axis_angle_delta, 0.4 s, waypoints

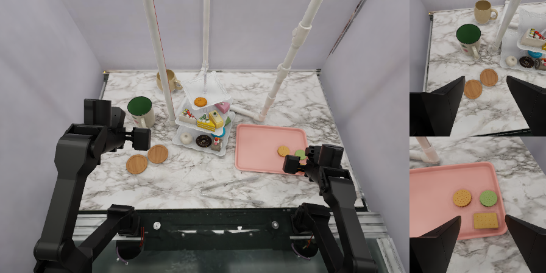R 207 -338 88, 63 -9 -77, -19 -98 -4, 65. L 239 280 256, 60 -6 -79, -11 -99 0, 62. Camera -106 44 850, 49 -1 -87, -1 -100 0

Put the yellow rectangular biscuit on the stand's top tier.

right position: -0.4 -0.6 -0.2; rotation: -0.91 0.21 0.36 2.8; gripper: 6.7
left position: 0.0 0.0 0.0; rotation: -0.42 -0.79 -0.44 0.1
